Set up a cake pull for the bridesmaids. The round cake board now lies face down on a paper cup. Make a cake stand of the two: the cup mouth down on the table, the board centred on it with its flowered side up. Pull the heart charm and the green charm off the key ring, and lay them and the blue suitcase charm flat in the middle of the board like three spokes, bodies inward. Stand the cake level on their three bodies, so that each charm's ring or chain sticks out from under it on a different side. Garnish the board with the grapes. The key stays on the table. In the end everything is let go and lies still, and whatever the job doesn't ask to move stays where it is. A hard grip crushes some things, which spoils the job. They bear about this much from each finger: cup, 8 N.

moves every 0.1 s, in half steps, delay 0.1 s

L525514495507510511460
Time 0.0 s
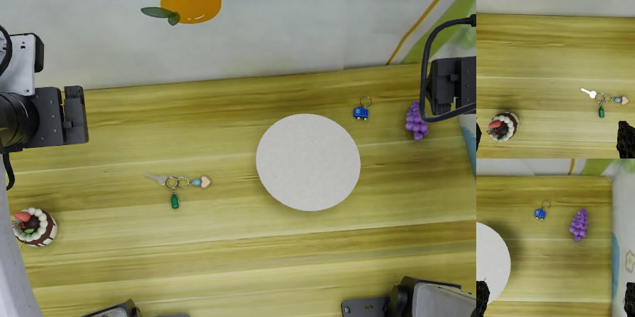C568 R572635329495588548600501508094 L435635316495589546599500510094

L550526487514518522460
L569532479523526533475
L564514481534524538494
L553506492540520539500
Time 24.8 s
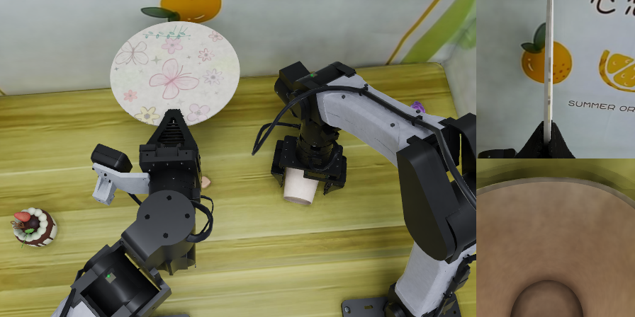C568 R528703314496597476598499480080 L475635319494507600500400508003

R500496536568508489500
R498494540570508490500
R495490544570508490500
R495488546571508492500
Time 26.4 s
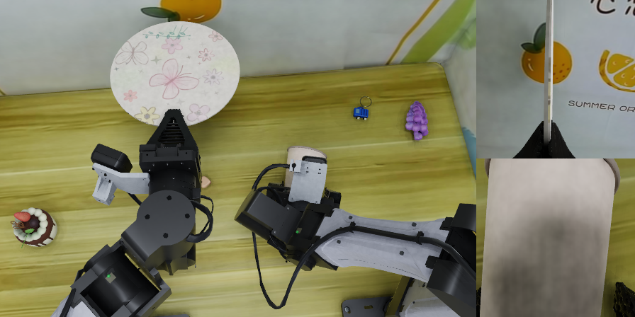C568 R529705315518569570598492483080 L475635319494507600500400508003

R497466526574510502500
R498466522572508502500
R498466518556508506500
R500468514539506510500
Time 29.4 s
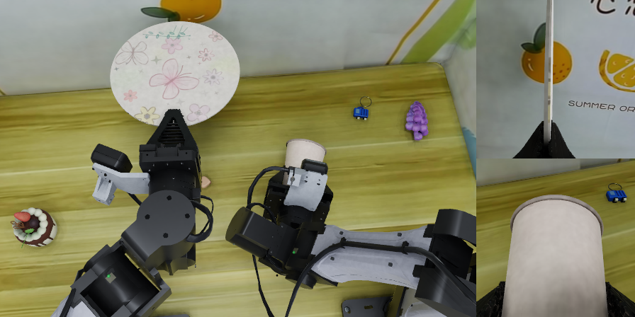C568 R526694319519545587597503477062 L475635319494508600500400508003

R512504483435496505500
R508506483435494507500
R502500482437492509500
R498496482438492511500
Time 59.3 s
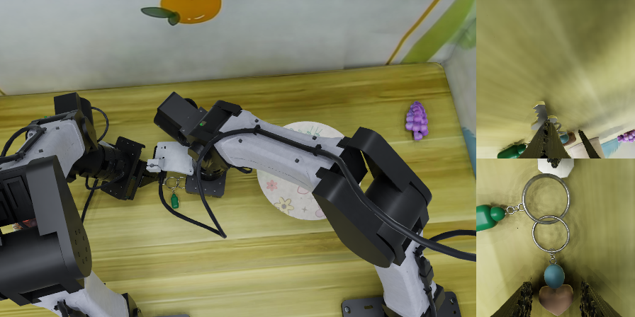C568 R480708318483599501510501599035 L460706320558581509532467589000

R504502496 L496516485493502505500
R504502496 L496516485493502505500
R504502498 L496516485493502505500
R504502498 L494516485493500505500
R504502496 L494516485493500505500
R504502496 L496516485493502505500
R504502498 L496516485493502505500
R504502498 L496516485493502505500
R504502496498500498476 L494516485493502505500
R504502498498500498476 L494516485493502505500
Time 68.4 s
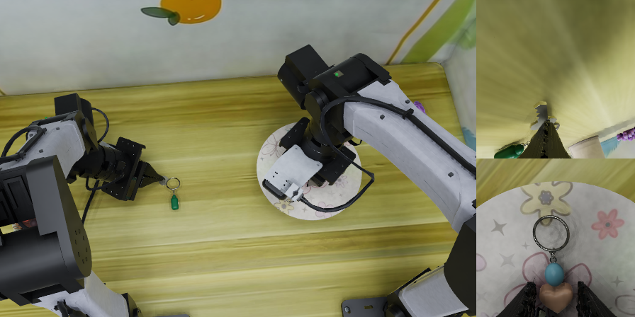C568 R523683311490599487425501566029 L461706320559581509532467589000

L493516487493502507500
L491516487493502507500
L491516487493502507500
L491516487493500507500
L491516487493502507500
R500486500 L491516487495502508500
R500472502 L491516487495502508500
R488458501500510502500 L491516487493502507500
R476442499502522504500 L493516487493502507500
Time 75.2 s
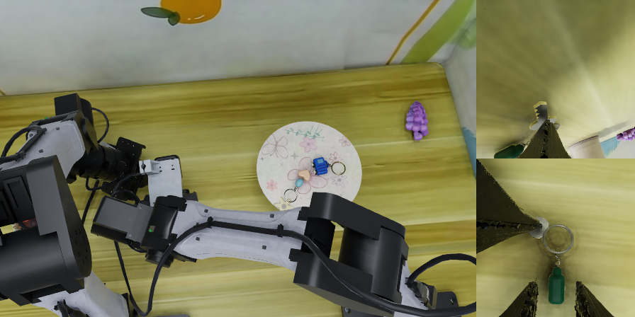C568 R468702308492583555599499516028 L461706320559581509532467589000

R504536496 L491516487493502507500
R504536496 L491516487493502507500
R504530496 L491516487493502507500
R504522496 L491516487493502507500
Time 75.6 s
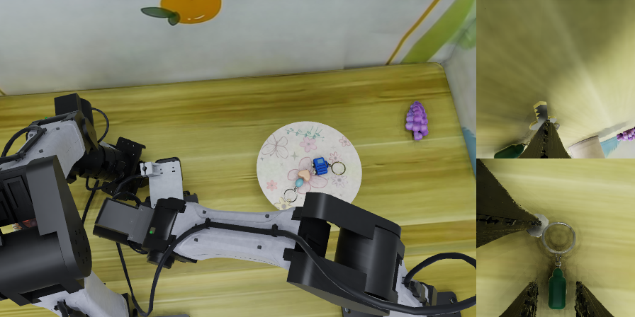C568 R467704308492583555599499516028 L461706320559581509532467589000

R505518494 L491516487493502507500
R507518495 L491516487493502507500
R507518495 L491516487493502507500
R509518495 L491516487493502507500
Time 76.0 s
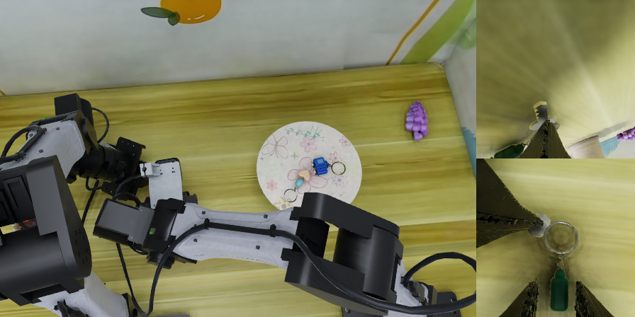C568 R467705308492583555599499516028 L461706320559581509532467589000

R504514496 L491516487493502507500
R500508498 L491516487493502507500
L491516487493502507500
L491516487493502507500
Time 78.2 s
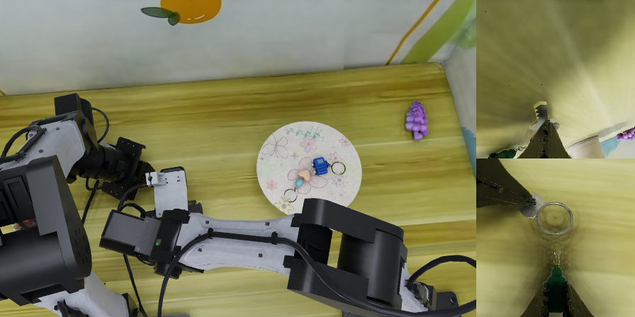C568 R470706305492583555599499516011 L461706320559580509532467589000

R565368517502482502490 L491516487493502507500
R582364525502476502490 L491516487493502507500
R591368536502474500490 L491516487493502507500
R589398534502472496490 L491516487493502507500
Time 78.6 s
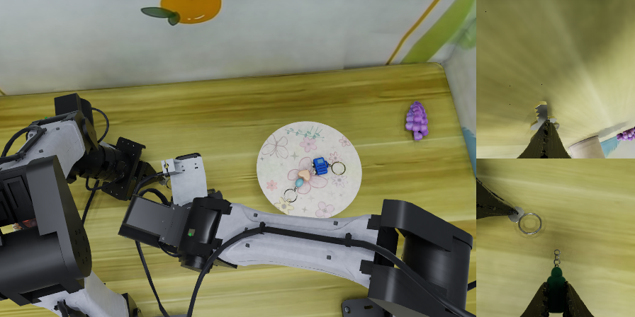C568 R479689306486583554597502523011 L461706320559580509532467589000

R584424527501472494490 L491516487493502507500
R578444521501472494490 L491516487493502507500
R580458521500472496490 L491516487493502507500
R582466523502472498490 L491516487493502507500
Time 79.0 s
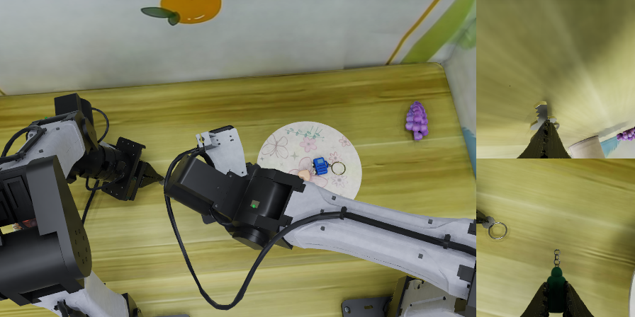C568 R493680311482584552595500532011 L461706320559580509532467589000

R580470525502472500490 L491516487493502507500
R571472528504472502490 L491516487493502507500
R565470529506472505490 L491516487493502507500
R557472526507472507490 L491516487493502507500
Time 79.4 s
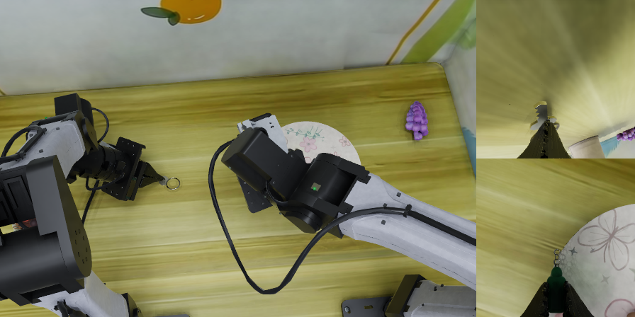C568 R509679315482586548592498539011 L461706320559580509532467589000

R534468522509474509490 L491516487493502507500
R522468521509476511490 L491516487493502507500
R516468520511478511490 L491516487493502507500
R518470522511482511490 L491516487493502507500
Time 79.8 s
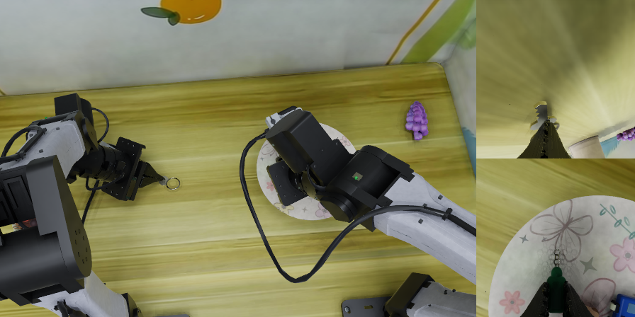C568 R518679317479587544589499545011 L461706320559580509532467589000

R514468520511482511490 L491516487493502507500
R508464521513484511490 L491516487493502507500
R504466519513484509490 L491516487493502507500
R502468516513486509490 L491516487493502507500
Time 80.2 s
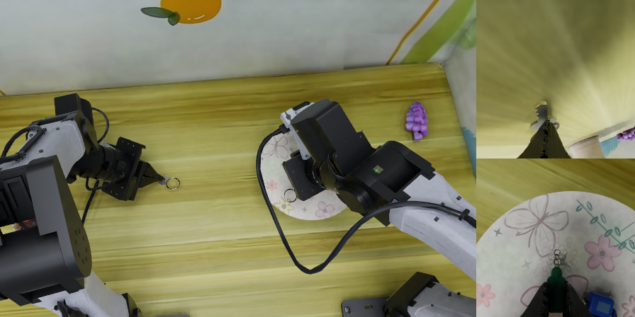C568 R523679319477587543587499549011 L461706320559580509532467589000

R502468516513488509490 L491516487493502507500
R504468517513490509490 L491516487493502507500
R504466517513490509490 L491516487493502507500
R500466516513492509490 L491516487493502507500
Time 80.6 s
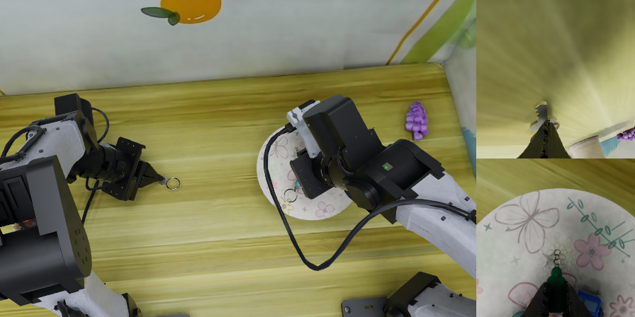C568 R525679319475587542586499552011 L461706320559580509532467589000

R494468513513492509490 L493516487493502507500
R493470511511494509490 L493516487493502507500
R493470511511494509490 L491516487493502507500
R492468513511496509490 L491516487493500507500
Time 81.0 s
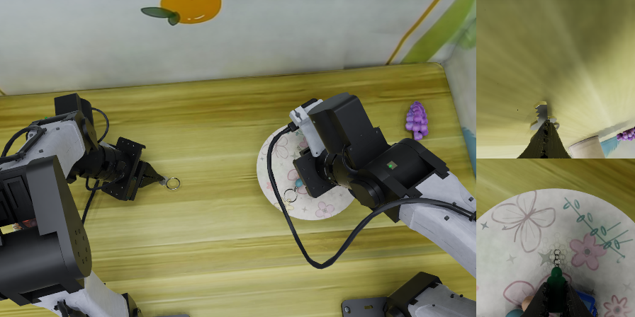C568 R526679320474587542585499553011 L461706320559580509532467589000

R492468513513496509490 L491516487493500507500
R493470511511496509490 L491516487495502508500
R491476511509496507490 L491516487495502508500
R493486509506498505490 L491516487495502508500
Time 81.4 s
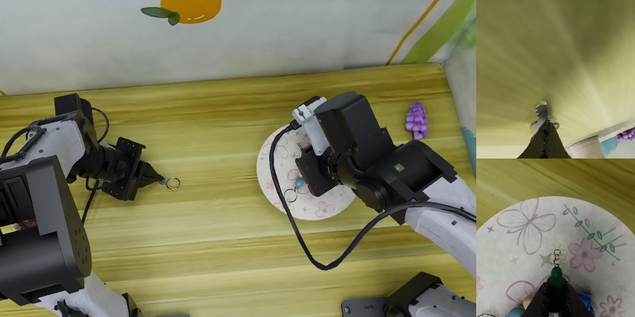C568 R526677320471585544584500554011 L461706320559580509532467589000

R493492507 L491516487493502507500
R495494506 L491516487493502507500
R498496504 L491516487493502507500
R498496504 L491516487493502507500
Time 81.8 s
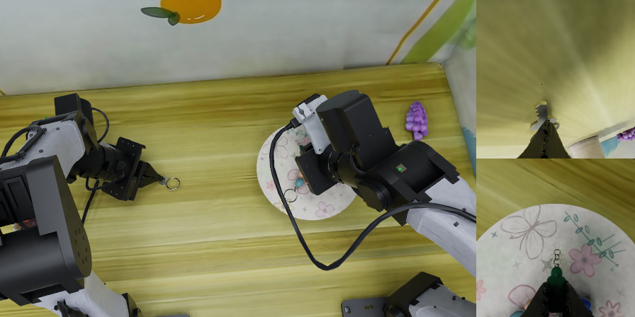C568 R525676321470584545584500555011 L461706320559580509532467589000

R500498502 L491516487493502507500
L491516487493502507500
L491516487493502507500
R498512504 L497506494498500504500
R493524507 L500496500500500500500
R493532505 L500480500
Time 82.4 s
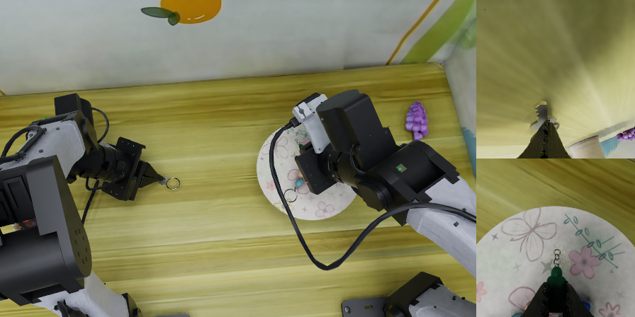C568 R525675322469583546584500555011 L461706320559580509532467589000

R498540500 L500470500
R503542492494500495490 L500460500
R503534492494500495490 L500460500
R503532492494500495490 L500452502
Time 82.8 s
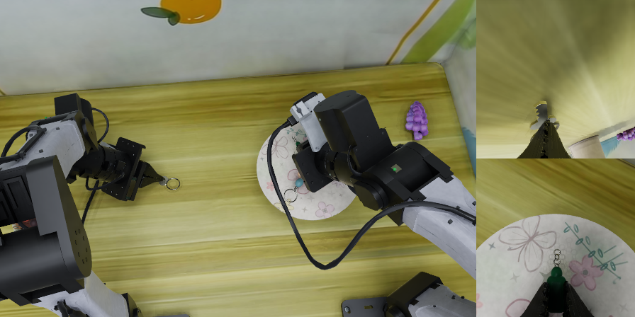C568 R524677323468582548584500555011 L461706319559581508532468589000

R503532490494500495490 L498448504
R505536489494500495490 L499442508
R505536489492502495490 L501438512506500499500
R505536489492502495490 L501438512508500499500
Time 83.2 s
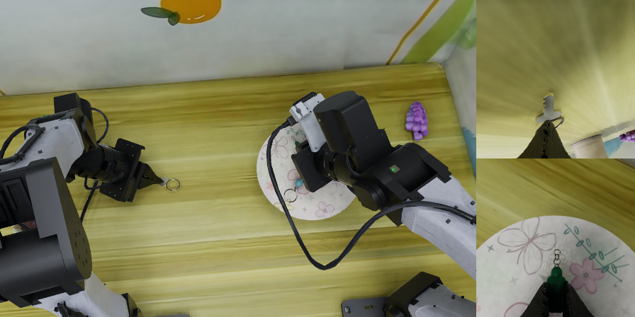C568 R524678323468582548584500555011 L460704318558582506533470590000

R505532490494502495490 L501438512508500499500
R507532491494502495490 L501444510506500499500
R507532489494502495490 L503448510506500497500
R507530491494502495490 L503452510508500497500
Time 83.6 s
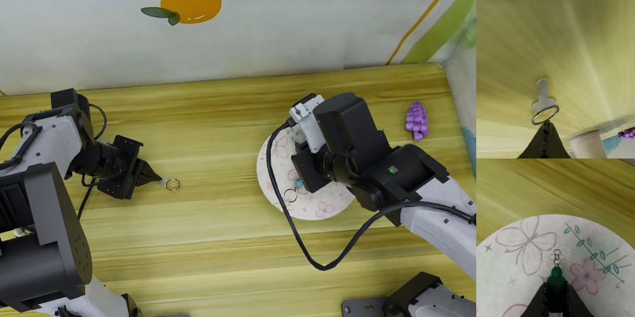C568 R523679323468582548584500555011 L460702318557582506533470590000

R507528489492502495490 L503456510508500497500
R507526491492502495490 L503456510508500497500
R507524491494502495490 L503456510508500497500
R505518492 L503460510508500497500
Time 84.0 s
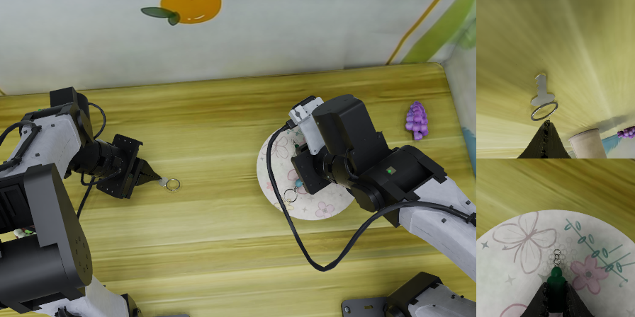C568 R524681323469583547584500555011 L460700318557582506533470590000

R502508496 L505474507504500496500
L506488501
L506496499
L506498503
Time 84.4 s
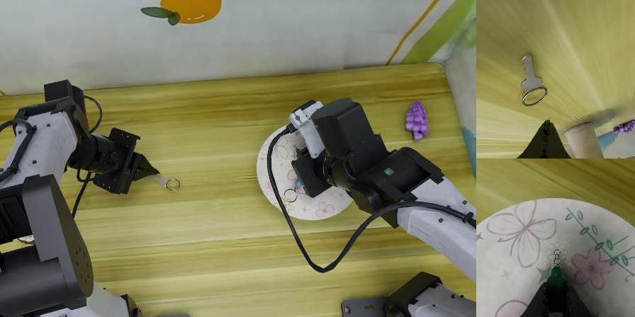C568 R524682322470584546584501554011 L460696319557582508533468589000

L504500504
L502500504
L500502504
L500502502
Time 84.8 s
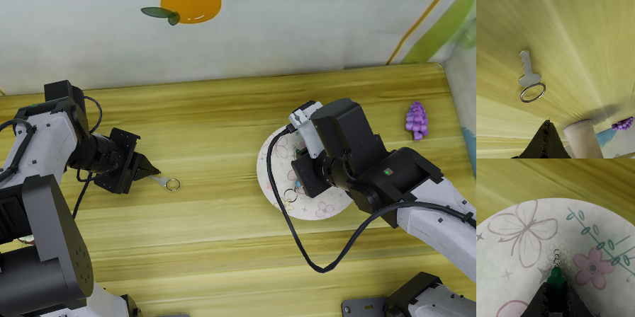C568 R524683322470584546584501554011 L460696319558581508532468589000

L500504502
L500504502
L500504502
L498504502
L498504502
R500498500500500500514 L475490489507508511540
R500498500500500500508 L452474477512516521540
R500498500500500500506 L449472472513518524540
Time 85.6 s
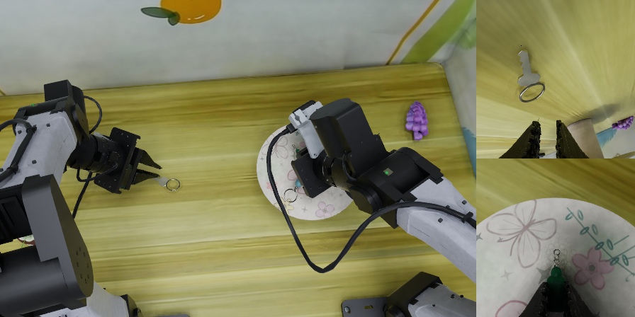C568 R524683322470584546584500554017 L460696319558581509533467588026

L434460462517522532540
L429458454516528536540
L437466455512526534524
R500486500 L433466452512528536508
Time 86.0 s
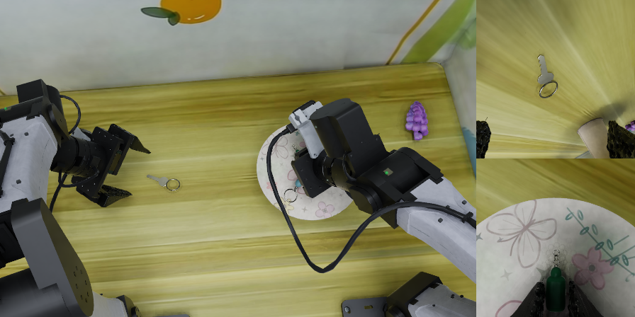C568 R524683322470584546584500554019 L452690317550586513544463582084

R500476500 L430464446512530538500
R500474500 L437468453508526533500
R524472503496506500500 L431464452510526535500
R546470505494510497500 L429462448512530538500
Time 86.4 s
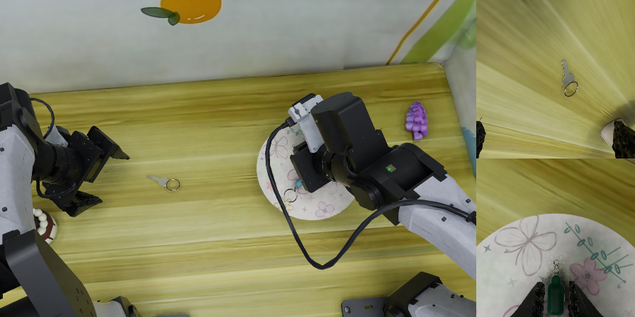C568 R523678323469582548584500554019 L443684312540590515556463574088

R548474503494510497500 L437468451510526533500
R564482507494514497500 L437466453510526535500
R576494508492516497500 L439468455510528535500
R585498513492518497500 L435468455510528535500
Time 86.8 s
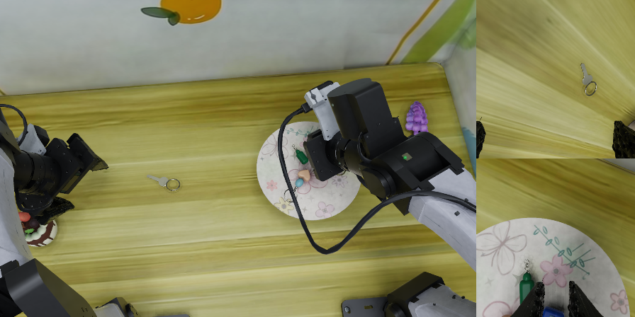C568 R531675327474583550589500546019 L434679307530594519567465565088

R583498515494518499500 L433468454510528537500
R579496515494516501500 L431470454510528537500
R575496514494514501500 L433474454510528537500
R575500516494514501500 L429482452510528537500
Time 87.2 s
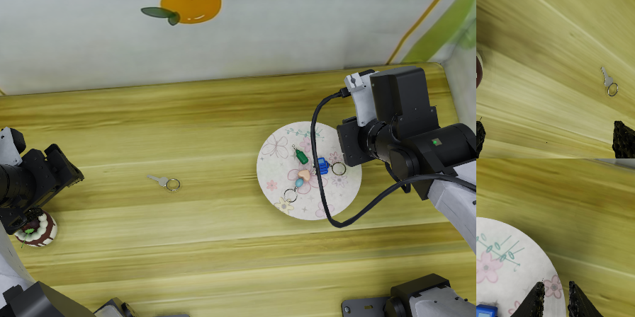C568 R546675332484584552595499531019 L425675302519595524577470556088

R572506518494514501500 L429488454510530537500
R571512516492514501500 L428494456510530537500
R568522518492514503500 L436508463512530538500
R568526522494516503500 L441520467512530540500
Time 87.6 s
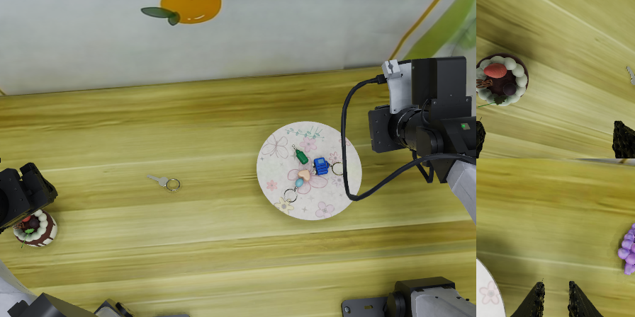C568 R559675336491585552598499518019 L416673296510595529585476546088

R564532523496516504500 L449530474512530540500
R561536529500516504500 L457544485514530540500
R559542531502516502500 L464556494516530540500
R555546528502516502500 L472558501518526540500
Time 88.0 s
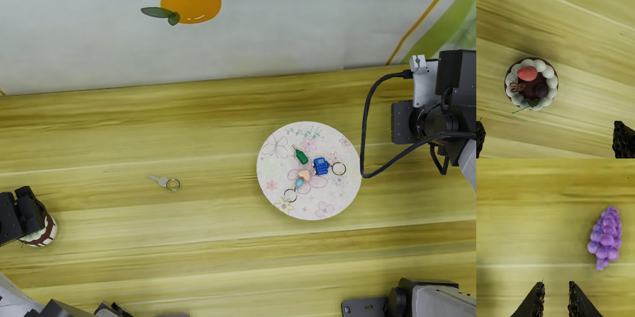C568 R571680339498587549600500505019 L411678291502594534593485535088

R538540516502510502500 L471538507516520534500
R533540510500510502500 L470514513515514528500
R530540505498510504500 L470498515512508521500
R532542504498510504500 L479500510508506517500
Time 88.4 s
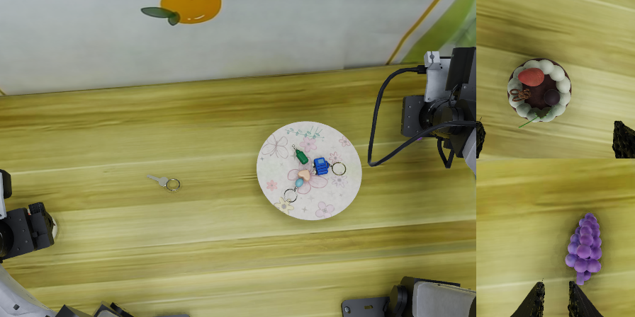C568 R577684344502586551600499498019 L410684290496592538596493526088

R528542499496510504500 L485502504507504513500
R525536497498508504500 L490502503505502511500
R519532496498508504500 L490504503505502509500
R519532494496508504500 L492502501503502508500
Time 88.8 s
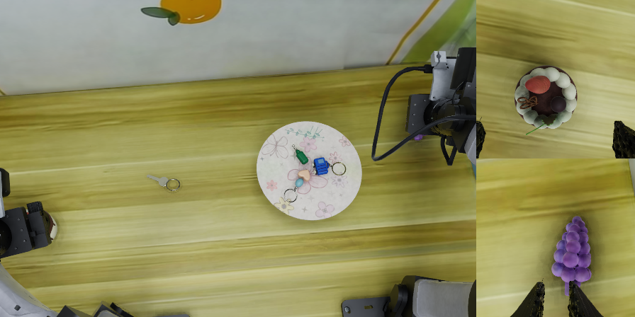C568 R581688346504586551600499494019 L409684291494592540597496524088

R517534492496508504500 L492500501503500506500
R519534492496508504500 L496500502
R517532490496508504500
R513528489496506504500
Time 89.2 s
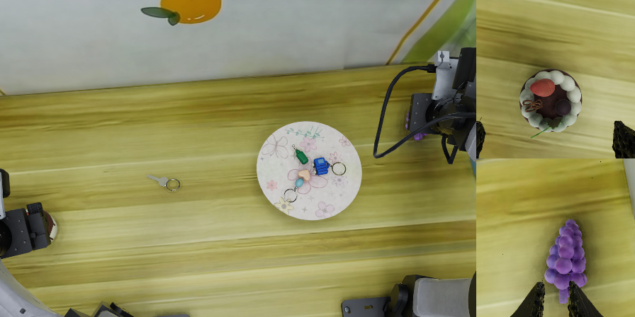C568 R583689347505586551600500491019 L408684291491591541597499524088

R508526487496504504500
R506524485496504504500
R506524483494504503500
R506524483494504503500
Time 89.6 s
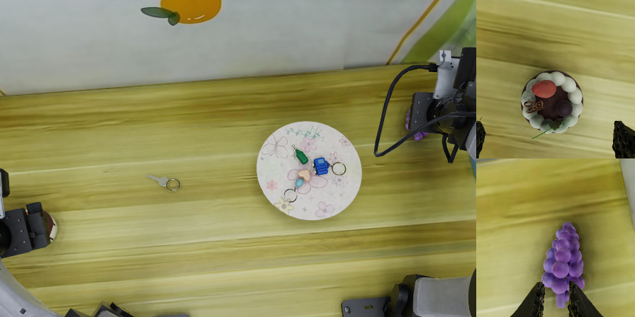C568 R584690348505586551600500490019 L407684291491590542597499524088

R506524483494502503500
R504522484494502501500
R501514490
R498504498
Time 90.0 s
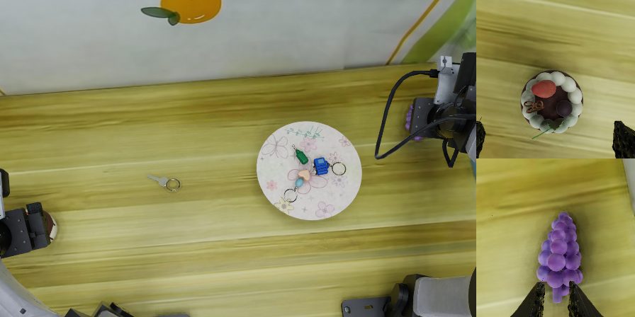C568 R585692345506587549599500488019 L407684291491590542597499524088

hold
hold
L500524504
L499546508
L499542510
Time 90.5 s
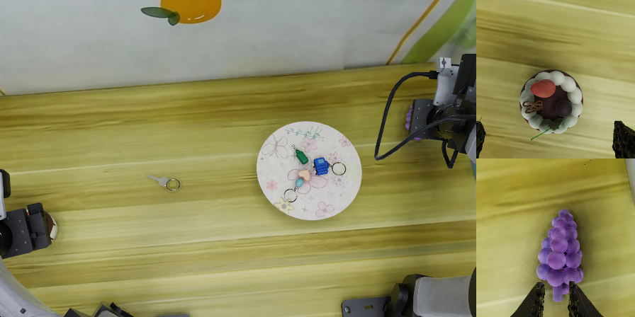C568 R585693345505587548599500488019 L408686291491591541597499524088

L490542515
L486538521
L488542519
L490534515
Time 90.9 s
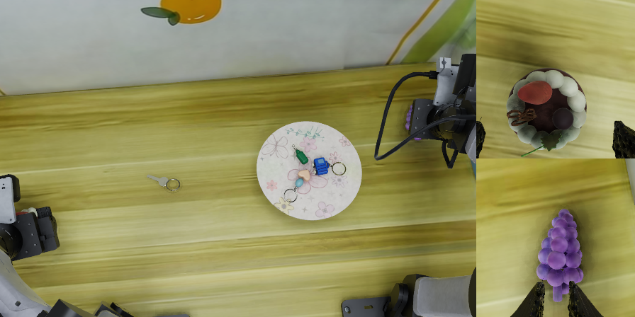C568 R585693345505587548599500488019 L408693292492591541597497524088

L486526515
L487522513
L491524511
L493524509
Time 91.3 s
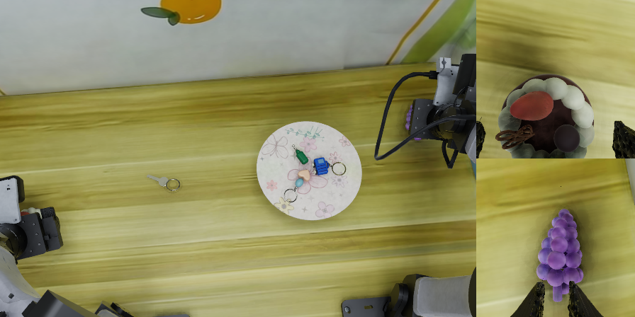C568 R585693345505587548599500488019 L408697293492590542597498524088

L493524509
L491524509
L493522507
L493516505
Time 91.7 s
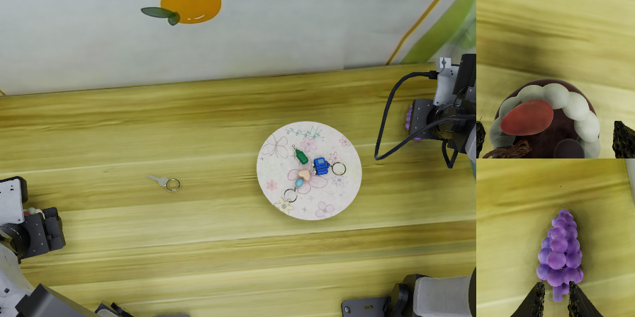C568 R585693345505587548599500488019 L408700294492590543597498524088

L493510505
L494508503
L496510504
L496510502
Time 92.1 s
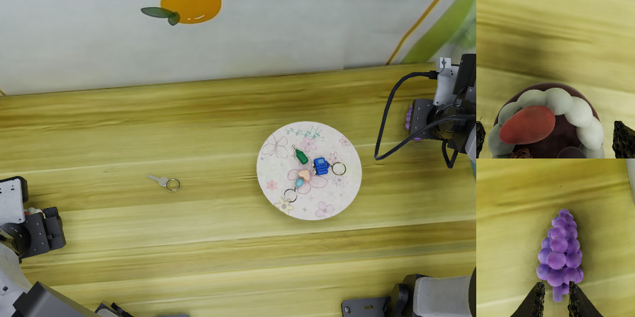C568 R585693345505587548599500488019 L407700294491590543597498524088

L496508500
L496504500
hold
hold
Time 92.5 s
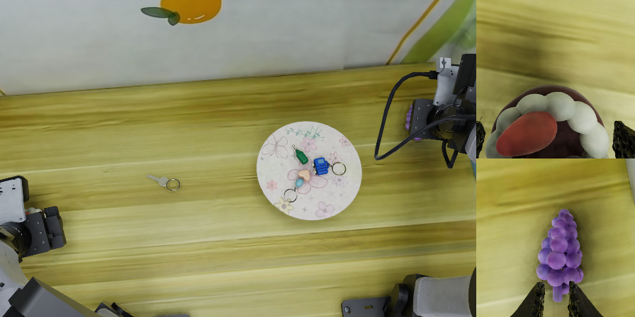C568 R585693345505587548599500488019 L407701295491590542597498524088

hold
hold
hold
L500498500500500500460
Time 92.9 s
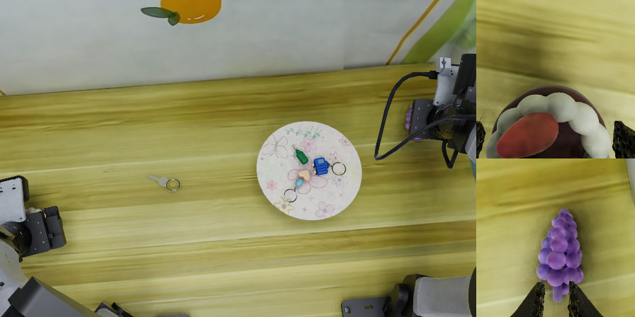C568 R585693345505587548599500488019 L407702295491591541597499525088

L500498500500500500460
L500498500500500500477
L500498500500500500492
L500498500500502500493
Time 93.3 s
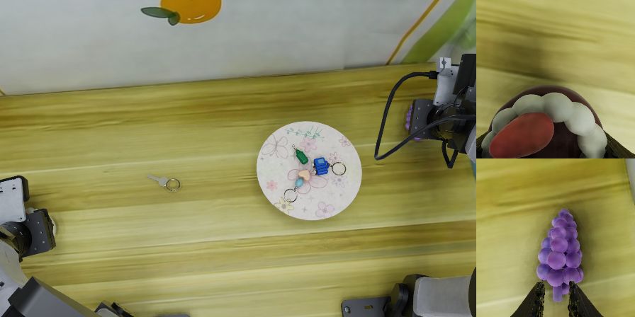C568 R585693345505587548599500488019 L407702295491591541597499525053

L500498500500500500494
L500498500500500500494
L500498500500500500504
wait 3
L500484500
L500470500
L514440502500504500500
L526412503500506500500
L552414504500512502500
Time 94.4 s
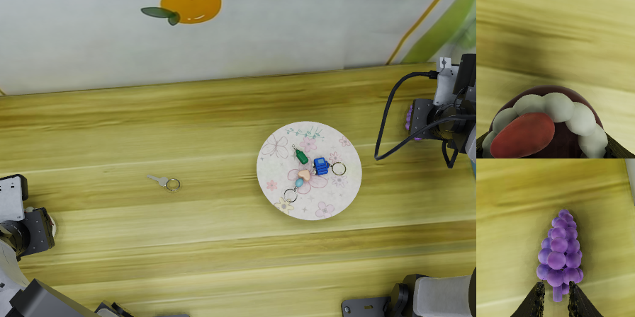C568 R585693345505587548599500488019 L407698295492591541597498524053

L574434500498514500500
L593458492494514495500
L570478488493508493500
L564478487494506495500
